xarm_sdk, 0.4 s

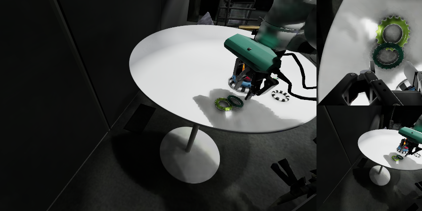R 501 113 64, 3 -1 -100, 100 -5 3, 50. Camera 270 530 408, 62 -28 -73, -41 -91 0
arm.set_servo_cartesian([501.1, 112.6, 64.4, 178.1, 0.2, 87.0])
arm.set_gripper_position(487)

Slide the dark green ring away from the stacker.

arm.set_servo_cartesian([506.5, 114.9, 58.3, 178.3, 0.1, 86.9])
arm.set_gripper_position(480)
